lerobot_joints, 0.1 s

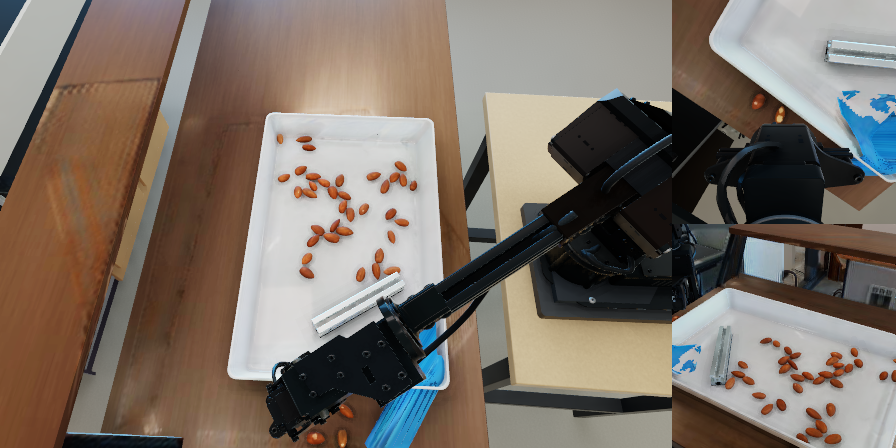R joints 32 27 -10 -1 72 85, 339 211 60, 0 0 -100, -79 -61 -1, 17. Camera 320 241 541, 2 -44 -90, -100 -4 0
{"j1.pos": 32.0, "j2.pos": 27.2, "j3.pos": -9.7, "j4.pos": -1.0, "j5.pos": 71.7, "j6.pos": 84.7, "grip.pos": 32}

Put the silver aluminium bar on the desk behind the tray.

{"j1.pos": 30.3, "j2.pos": 23.9, "j3.pos": -6.5, "j4.pos": -0.9, "j5.pos": 71.3, "j6.pos": 74.5, "grip.pos": 31}
